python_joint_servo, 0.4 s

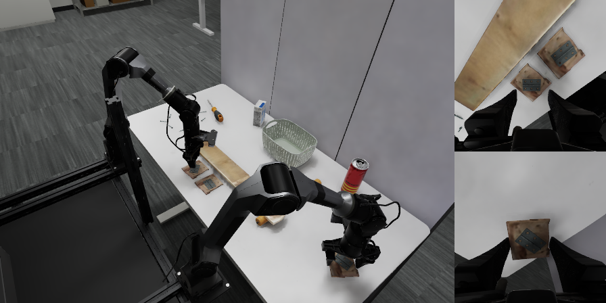R joints -31 115 -80 0 59 -80, 332 -499 63, 0 0 -100, 75 -66 0, 72. L joints -46 99 -53 2 47 0, 204 97 60, 0 0 -100, -70 -72 0, 58. Camera -171 -643 840, 43 61 -67, 82 -58 1
right.servo_j([-0.535, 2.001, -1.393, -0.001, 1.024, -1.400])
right.gripper.move(0.072)
left.servo_j([-0.805, 1.730, -0.924, 0.042, 0.817, 0.000])
left.gripper.move(0.058)

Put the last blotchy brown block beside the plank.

right.servo_j([-0.406, 1.872, -1.162, -0.002, 0.928, -1.141])
right.gripper.move(0.062)
left.gripper.move(0.057)
